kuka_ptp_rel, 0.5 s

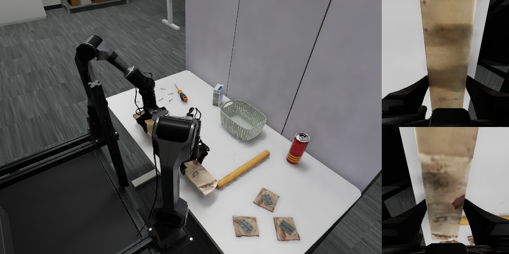R joints 42 94 -46 -3 46 -49, 197 -131 63, 2 1 -100, 100 4 2, 78. L joints -38 88 -39 2 42 52, 189 160 63, 2 -2 -100, -100 -3 -2, 78. Camera -171 -643 840, 43 61 -67, 82 -58 1

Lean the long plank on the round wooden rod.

R: PTP_REL {A1 -0.02, A2 0.02, A3 -0.08, A4 -0.01, A5 0.08, A6 -0.02}
R: GRIP(66.1)
L: PTP_REL {A1 0.09, A2 0.00, A3 -0.23, A4 -0.02, A5 0.23, A6 0.10}
L: GRIP(66.3)
